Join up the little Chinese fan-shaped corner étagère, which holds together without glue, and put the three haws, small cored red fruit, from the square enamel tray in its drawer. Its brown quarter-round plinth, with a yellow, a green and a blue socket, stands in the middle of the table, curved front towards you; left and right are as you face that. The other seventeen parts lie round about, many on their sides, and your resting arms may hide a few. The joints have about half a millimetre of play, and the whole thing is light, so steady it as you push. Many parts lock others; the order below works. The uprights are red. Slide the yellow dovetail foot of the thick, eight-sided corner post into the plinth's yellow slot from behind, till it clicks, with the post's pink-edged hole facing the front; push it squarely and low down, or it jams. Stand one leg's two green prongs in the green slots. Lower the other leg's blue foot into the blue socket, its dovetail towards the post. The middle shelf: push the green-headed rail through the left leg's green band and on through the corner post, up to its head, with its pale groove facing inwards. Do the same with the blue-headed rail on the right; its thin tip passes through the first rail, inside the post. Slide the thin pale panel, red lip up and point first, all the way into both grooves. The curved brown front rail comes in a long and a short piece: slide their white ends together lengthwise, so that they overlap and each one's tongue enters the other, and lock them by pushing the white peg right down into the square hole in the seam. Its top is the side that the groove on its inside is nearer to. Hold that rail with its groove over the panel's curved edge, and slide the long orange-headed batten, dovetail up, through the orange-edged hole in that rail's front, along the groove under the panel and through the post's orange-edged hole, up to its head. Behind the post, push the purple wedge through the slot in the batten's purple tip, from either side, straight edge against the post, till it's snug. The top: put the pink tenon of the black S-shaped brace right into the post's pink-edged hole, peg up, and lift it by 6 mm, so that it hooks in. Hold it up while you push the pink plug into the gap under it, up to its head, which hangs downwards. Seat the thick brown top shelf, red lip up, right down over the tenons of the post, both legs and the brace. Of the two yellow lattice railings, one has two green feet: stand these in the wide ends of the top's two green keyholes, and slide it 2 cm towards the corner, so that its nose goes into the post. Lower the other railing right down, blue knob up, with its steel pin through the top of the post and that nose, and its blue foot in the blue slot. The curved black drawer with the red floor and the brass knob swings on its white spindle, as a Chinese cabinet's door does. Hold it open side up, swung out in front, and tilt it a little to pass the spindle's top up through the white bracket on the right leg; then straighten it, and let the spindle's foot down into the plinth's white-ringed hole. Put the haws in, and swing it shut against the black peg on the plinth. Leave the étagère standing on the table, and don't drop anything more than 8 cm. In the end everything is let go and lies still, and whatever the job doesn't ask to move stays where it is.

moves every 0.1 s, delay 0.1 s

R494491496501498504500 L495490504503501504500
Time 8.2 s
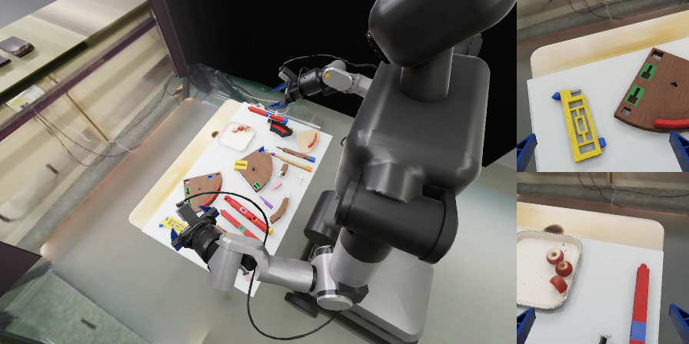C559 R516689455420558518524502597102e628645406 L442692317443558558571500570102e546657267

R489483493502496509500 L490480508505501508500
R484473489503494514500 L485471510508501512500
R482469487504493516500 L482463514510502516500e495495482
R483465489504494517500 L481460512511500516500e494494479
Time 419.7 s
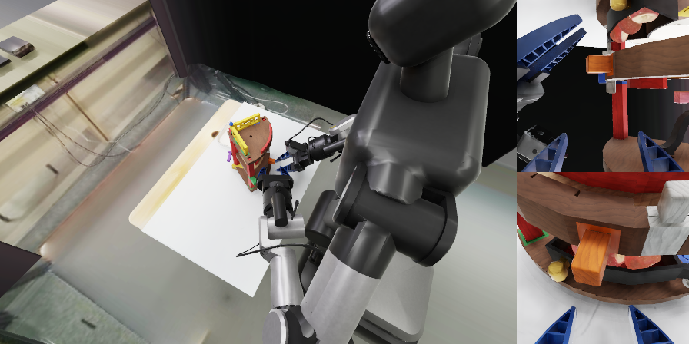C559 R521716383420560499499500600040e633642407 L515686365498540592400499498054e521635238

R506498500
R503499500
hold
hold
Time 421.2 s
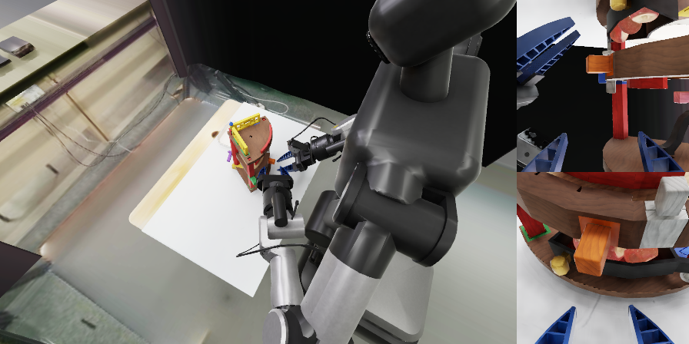C559 R523715383420560499499500600040e635641407 L515686365498540592400499498054e521635238

done
